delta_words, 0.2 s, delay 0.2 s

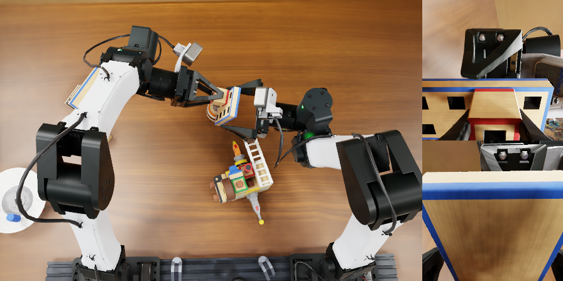R 38 735 313, -99 1 16, 16 -14 98, 85. L 8 708 331, 96 25 -12, 22 -95 -20, 31. Camera 903, 0 95 31, 100 0 0

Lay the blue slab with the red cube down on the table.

R right 0 tipaway 1 close 32 L right 0 close 11
